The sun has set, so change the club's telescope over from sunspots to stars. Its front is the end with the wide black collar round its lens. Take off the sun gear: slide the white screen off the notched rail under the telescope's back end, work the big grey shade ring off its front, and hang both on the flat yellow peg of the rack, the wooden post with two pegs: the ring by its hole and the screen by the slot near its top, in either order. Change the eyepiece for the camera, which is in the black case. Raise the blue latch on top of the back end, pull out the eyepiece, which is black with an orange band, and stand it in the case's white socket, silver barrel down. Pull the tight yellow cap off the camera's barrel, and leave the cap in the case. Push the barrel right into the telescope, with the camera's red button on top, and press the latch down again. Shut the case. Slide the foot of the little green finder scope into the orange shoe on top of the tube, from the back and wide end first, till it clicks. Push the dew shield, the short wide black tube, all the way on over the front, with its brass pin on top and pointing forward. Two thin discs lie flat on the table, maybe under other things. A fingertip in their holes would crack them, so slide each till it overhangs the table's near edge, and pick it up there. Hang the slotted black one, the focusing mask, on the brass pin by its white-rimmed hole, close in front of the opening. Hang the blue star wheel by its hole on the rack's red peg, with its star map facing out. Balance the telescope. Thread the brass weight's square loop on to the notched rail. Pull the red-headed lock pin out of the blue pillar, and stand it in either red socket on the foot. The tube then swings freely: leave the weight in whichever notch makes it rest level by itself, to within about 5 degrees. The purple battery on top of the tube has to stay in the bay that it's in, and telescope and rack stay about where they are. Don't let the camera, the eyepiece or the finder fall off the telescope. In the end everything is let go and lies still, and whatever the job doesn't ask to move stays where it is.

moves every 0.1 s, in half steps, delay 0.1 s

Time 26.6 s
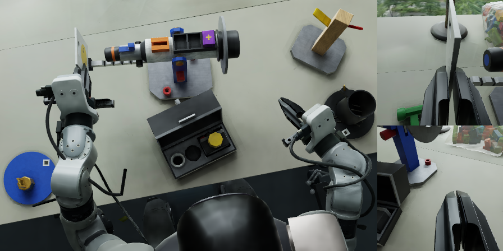C578 R542703301443526578581501559000e563703224 L445691317493528596600500508004e447700239

L478498498
L478500498
L482498499
L486498499
L490498500
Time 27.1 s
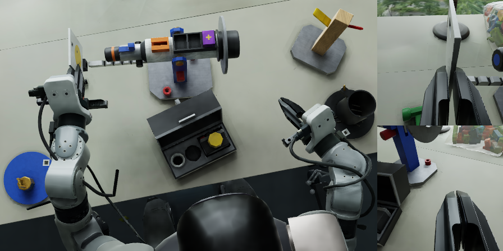C578 R542703301443526578581501559000e563703224 L442691317493528596600500507004e445699238

L492498499
L492498499
L492498499
L494498499
L496498499
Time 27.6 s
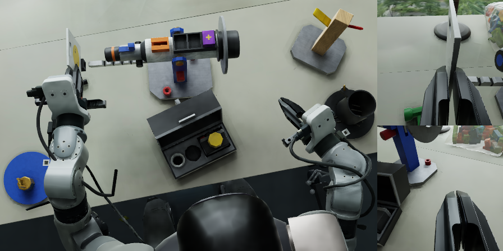C578 R542703301443526578581501559000e563703224 L442691317492528596600500508004e445699238

hold
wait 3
R492494499502492500514 L503492496501504506497
R482488497504484501506 L503484494502508513497
R469478494506472503500 L506470489505516519497
R459472492506466503500 L510464488506522523497
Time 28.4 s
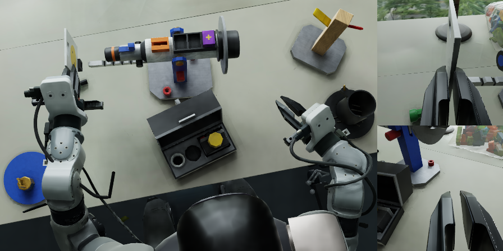C578 R540702301437525573576500565003e564703226 L441688316494526596600506504004e442696236

R449468489507458503507 L533444476508536532497
R444466483507454503507 L555426466511550539497
R439460480509446504507 L584422453510566534497
R433454479512442502500 L602424446509574528497
R437456480510446502508 L612450435501578516497
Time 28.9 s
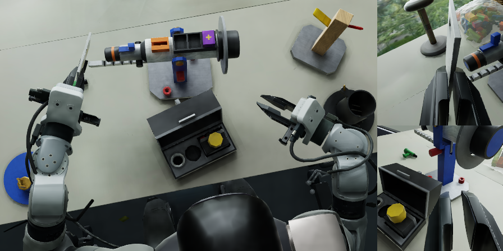C578 R527693298414519547547494588012e569701237 L453674308527524593588533467004e434687230

R443462479507450503507 L611472429496578509497
R443460479509448504507 L604494422489578504497
R437454476512444502500 L597506416485578503497
R435452476514444503506 L579512423486568501497
R436454474512444502505 L565516435486558501497
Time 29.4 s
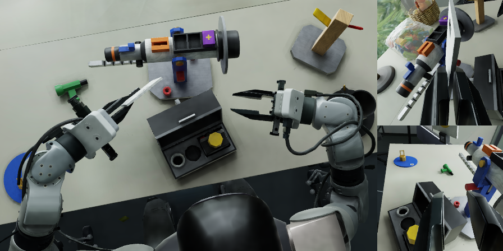C578 R514682294402515509507484599023e570697253 L475673291573533561551533421004e431680228

R442456475512448502500e486464575 L546512450488544500497
R443458477512450500500e483460572 L536510460490534500497
R455464479510460502500 L518506479492518499497
R462470485507466503500 L507502493496508497497
R479482492504482503500
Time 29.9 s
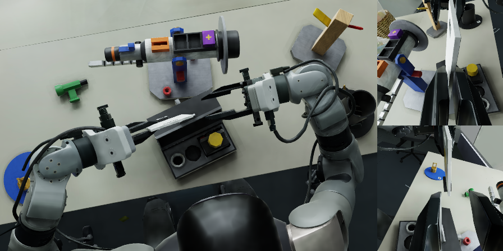C578 R502674290404515475472475593026e566691267 L482675283584537540531529409004e430679229

R490490498502492502500
R500494500 L498498502
R500492502e506492503 L497498504
R500492502
R499492504
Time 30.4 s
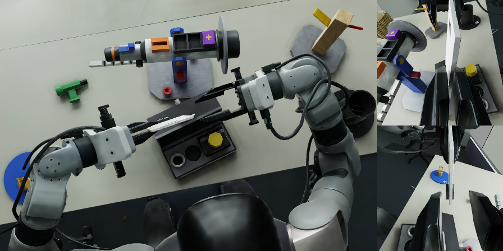C578 R501673289405515472469475592026e564690270 L482675283584536540531528409004e430679230

R500492502
R500494502
R500496502
R502496502
hold
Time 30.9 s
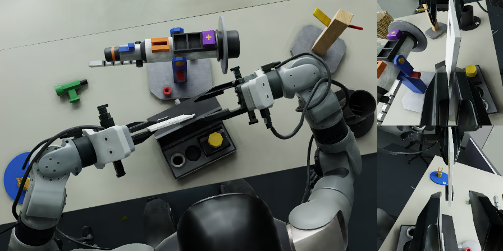C578 R501672289405515472469474591026e565689270 L482674283584536540531528409004e430680230

hold
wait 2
R487502495
R475504491
R470508486
R479510492
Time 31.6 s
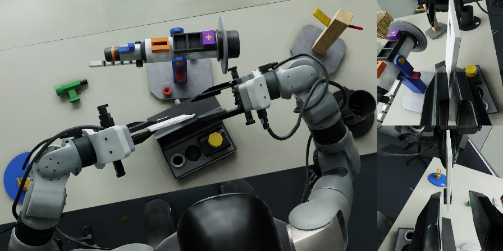C578 R498672288405513472469474592026e564689270 L482674283584536540531528409004e430680230

R481508492
R483508495
R481508492e500498502
R481508492500502498500e500498502
R483506491
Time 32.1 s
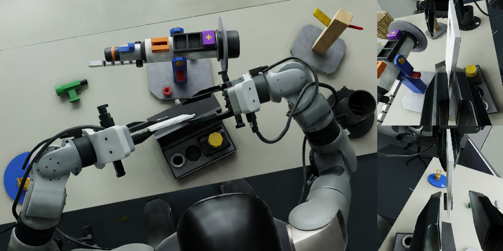C578 R495673288405515473470474592026e563690271 L482674283584536540531528409004e430680230

R486504489
R487506492
R491506492
R495504495
R496504497500498498474
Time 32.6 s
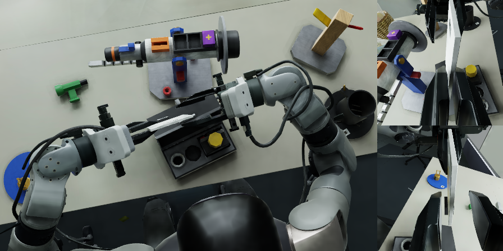C578 R493673287405514473471474592026e562690271 L482674283584536540531528409004e430680230

R496504497500498498474
R496504497500498498488
R498504500
R496504499
R498504498
R498502498
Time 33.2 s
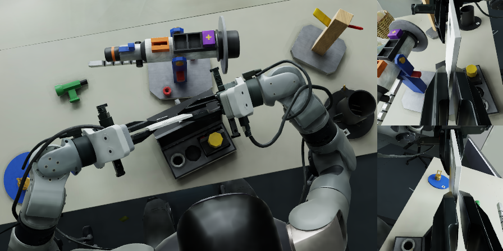C578 R493673287405514472470474592004e562690271 L482675283584536540532528409004e430680230

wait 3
L500500498500500500514
L500498498500500500514
L500500498500500502510
hold
hold
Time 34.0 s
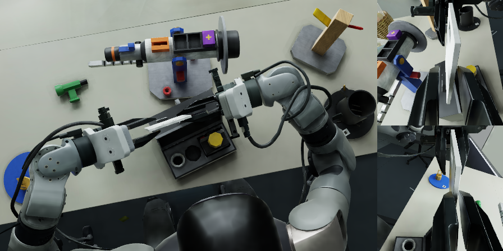C578 R492674286405515472469474591004e562690271 L482674283585536540531528409016e430680230

hold
hold
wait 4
L491496496
L479492492
L464486483
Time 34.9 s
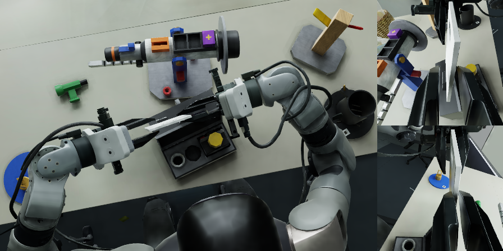C578 R492674286405515472469474591004e562690271 L481674282584537540531528409016e430679228

L455480479
R507494516499510504497 L442492483501488496500
R515486529501520508497 L431510489499476492500
R525476549501534514497 L432544506496456487500
R531468563501544518497 L437568519495442485500
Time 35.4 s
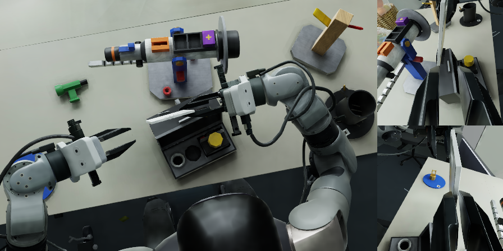C578 R494672291402511483480472594004e563691269 L469676279580533550544522413016e433683219

R543456583499558526497 L443584522495432485500
R553448597500568531497 L445584520495430485500
R562446605500574535497 L446582516495430485500
R566448606500574533497 L449582513495432485500
R574464605496576530497 L460572509494444487500
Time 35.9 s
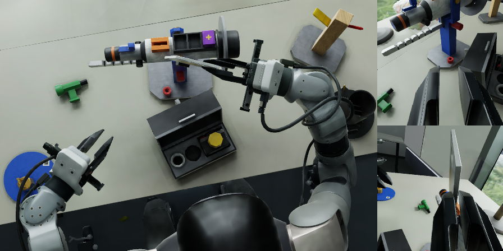C578 R505662311406488532534475591004e563695265 L456695283547526584586507450016e445696206

R578476604493578527497 L468560506496454489500e551520469
R586506593485578524497 L481544503495466493500e537510476
R592530584480578521497 L487538502497472493500
R593566566473576515497 L498522500499486496500
R592586554467574512497 L506510499
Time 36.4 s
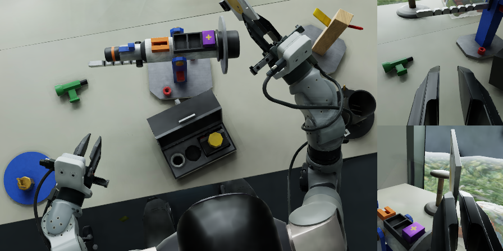C578 R521663329440480577579493560004e559699262 L450704285523526594597501476016e454701201

R588604541464572509497 L509504498
R584608532462570509497 L511504498
R573610526463570503497 L511504498
R563610524461570501497 L511504498
R557600521464572495497 L509504498
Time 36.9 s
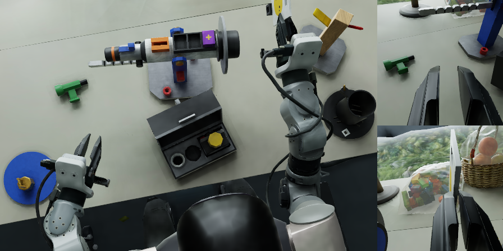C578 R543688339499507600599513500004e548705257 L450705285523526594597500477016e455701201

R556588518467572492497 L506502499e493492493
R546560513474558489497 Le493492493
R537538507482544488497
R528520501487530492497
R520512502491522492497
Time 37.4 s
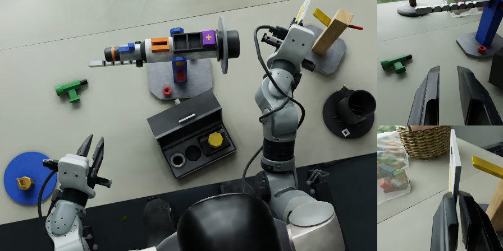C578 R553702342541526587590505456004e539703260 L451705285523527594597501476016e455700200

R506502501497510495497
R495496503
R489490502
R487490504
R485490503
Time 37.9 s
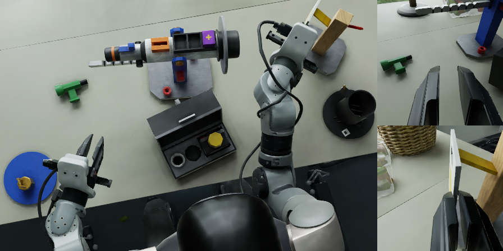C578 R556703341547528584587503450004e537702261 L451705285523526594597500476016e455700200

R485490503
R487490504
R489494502
R494496501
R498496500
hold
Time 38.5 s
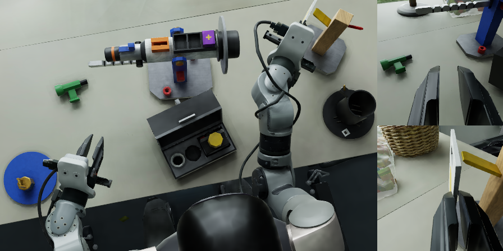C578 R554702342546527585588502452004e537702261 L451705285523526594597500476016e454700200

hold
hold
hold
R505504497
R509506494500498498497
R514506492
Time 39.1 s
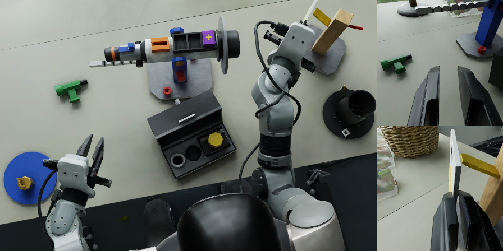C578 R555702341546526585587502452004e538703261 L451705285523526594597500476016e454700200

R514504492
R513504494
R513508494
R516508493
R516508493
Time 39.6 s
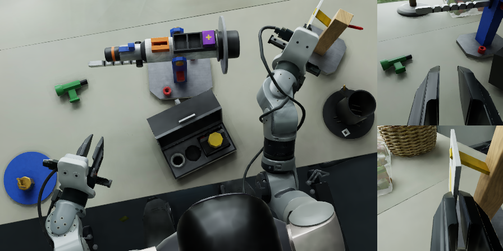C578 R557703340546525585588500452004e539704259 L451705285523526594597500476016e454700200

R518508493
R518508493
R520508492
R518508493
R518508493
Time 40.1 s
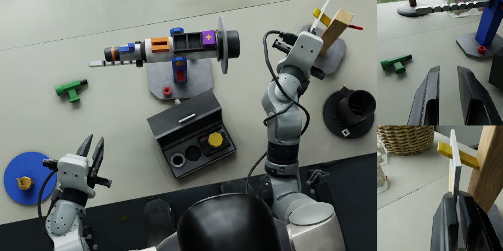C578 R560705338546525585588500453004e541705257 L451705285523526594597500476016e454700200

R518510493
R520510492
R518510491
R513506494
R509504498
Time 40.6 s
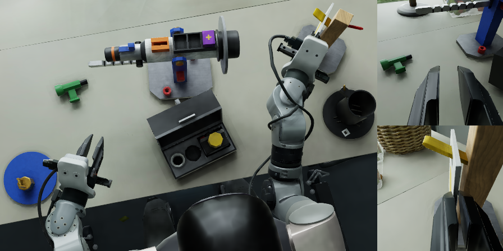C578 R562706337546525585588501453004e542706255 L451705285523526594597500476016e454700200

R509504498
R509504498
R509504498
R507502497
R504502499
hold
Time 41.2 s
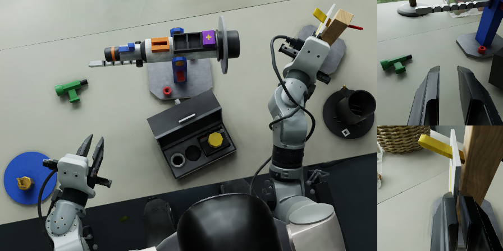C578 R563706337546525585588501452004e543706255 L451705285523526594597500476016e454700200

hold
R502502500500500498514
R500502500500500498512
R500500500500500500508
hold
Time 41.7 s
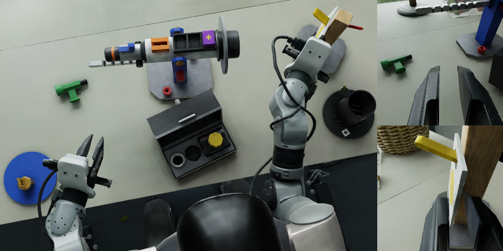C578 R564706337546525585588501452015e543706255 L451705285523526594597500476016e454700200

hold
hold
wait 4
R486494477
R474488452
R479488461e495510471 Le500500500
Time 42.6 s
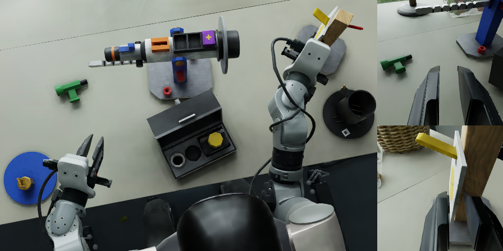C578 R561707333545526585588503452015e542706253 L451705285523526594597500476016e454700200

R473480460503496496500
R478488476e504506478 Le500500500
R485494485e509504485 Le500500500
R476492475502496498500
R478498474
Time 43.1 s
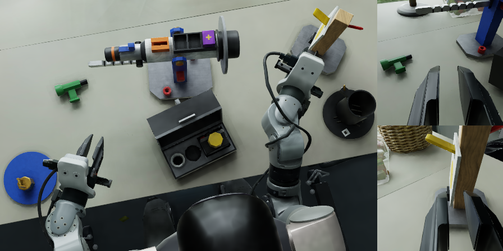C578 R558704327545524586589501454015e542708247 L451705285523526594597500476016e454700200

R483496483e505504485 Le500500500
R466492484505488497500
R442494471509476496500
R440490471511476496500
R434482471513474496507
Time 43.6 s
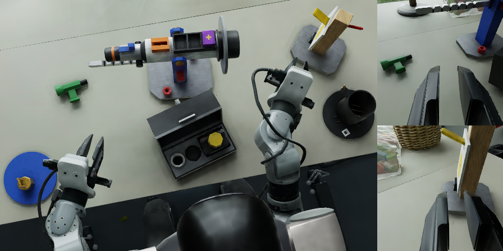C578 R550703321536520591593501463015e544709240 L451705285523526594597500476016e454700200

R431480467513472494507
R435484466513472494500
R433480465513472496500
R429480464513472496500
R435482466511474496500
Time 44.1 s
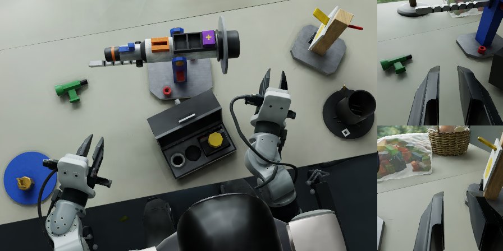C578 R536699314517511598599500483021e547709232 L451705285523526594597500476016e454700200

R432480471511474498500
R457486482506484499500e509498494 Le500500500
R479494490502492500500e512498502 Le500500500
R474494489504492499500
R478498490502494500500e511500504 Le500500500
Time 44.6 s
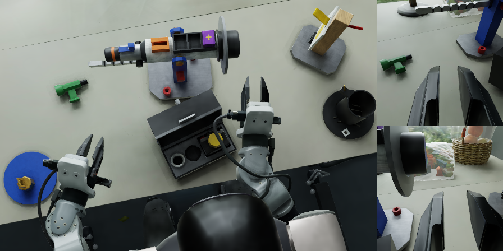C578 R527696310504505600600499496021e550708231 L451705285523526594597500476016e454700200

R485500493e513498506 Le500500500
R479500490500494500500
R474498489502490500500
R481500490500494500500e506498501 Le500500500
R483494495502496502500
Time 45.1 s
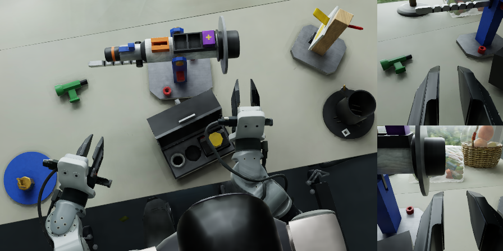C578 R521695309498502600600499502021e552708233 L451705285523526594597500476016e454700200

R489498496e502500509 Le500500500
R485498495500496502500
R491502496e504500511 Le500500500
R488500498
R486498497498498502500
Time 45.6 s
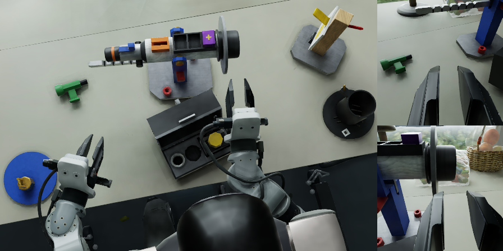C578 R518693308495500600600500505021e552708235 L451705285523526594597500476016e454700200

R486500497
R494502497e503500505 Le500500500
R494502497500498500500
R489500496
R486498497
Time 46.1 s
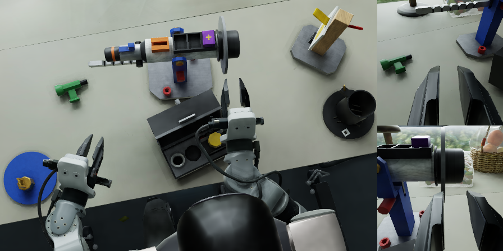C578 R516691308493500600600501507021e552708237 L451705285523526594597500476016e454700200

R486500497500498502500
R494504499
R500504498
R502504498
R502506500
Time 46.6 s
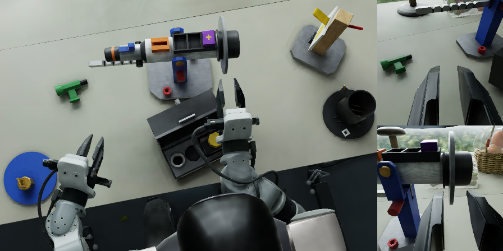C578 R513691308492500600600502508021e551708238 L451705285523526594597500476016e454700200

R504504501
R504504501
R504504499
R502504498
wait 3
R499500518
R498500534
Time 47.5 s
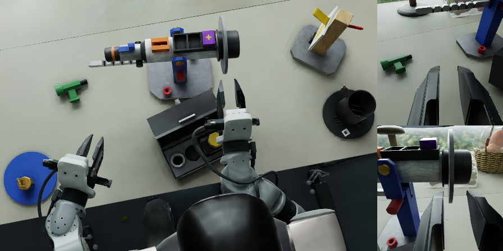C578 R514691308492500600600502508021e551708238 L451705285523526594597500476016e454700200

R498502544
R498506542496502499500
R498504530
R501504518
R501504508
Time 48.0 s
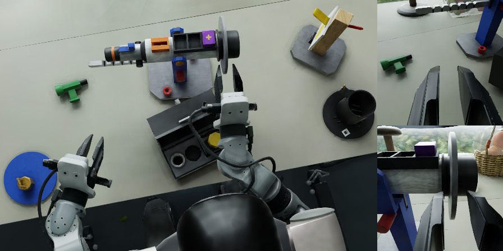C578 R513691315494500600600501506021e548708243 L451705285523526594597500476016e454700200

R499500506
R499498504500498500479
R500498502500498500479
R500498502500500500492
hold
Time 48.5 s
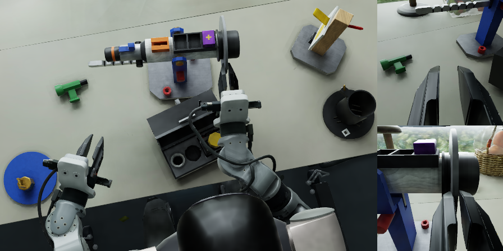C578 R513691316493500600600501507005e548708244 L451705285523526594597500476016e454700200

hold
hold
R514500503
R528500503
R524500500
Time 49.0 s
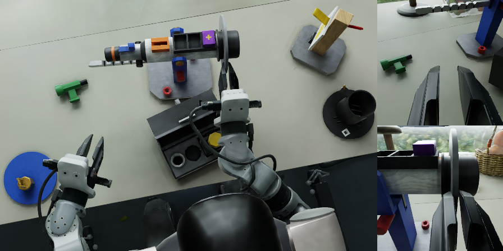C578 R515691316492500600600501508005e549708244 L451705285523526594597500476016e454700200

R526500501
R524498500
R526498503
R516498501
R514498501
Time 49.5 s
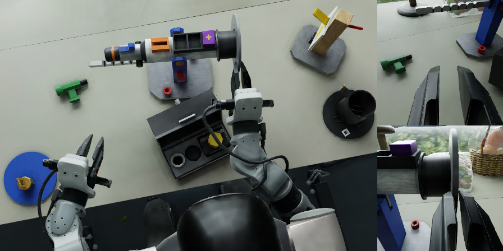C578 R520691317493500600600501507005e552708242 L451705285523526594597500476016e454700200

R516500501
R518498501
R518496501
R516496501
R510496500
